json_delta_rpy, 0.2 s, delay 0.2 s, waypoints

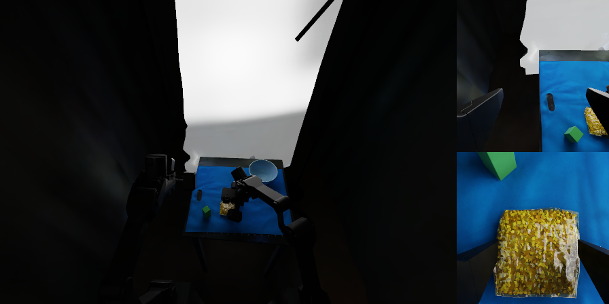R 378 44 19, 3 45 -89, 100 -7 0, 78. L 355 250 285, 79 1 -62, 1 -100 0, 86. Camera -81 31 871, 69 3 -72, 4 -100 0

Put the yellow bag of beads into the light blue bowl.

{"right": {"position": {"x": 31.3, "y": -28.7, "z": 70.0}, "rotation": {"roll": 2.1, "pitch": -1.1, "yaw": -16.1}, "grip": 0.83}, "left": {"position": {"x": -0.1, "y": 0.0, "z": 0.7}, "rotation": {"roll": 0.0, "pitch": -0.1, "yaw": 0.0}}}
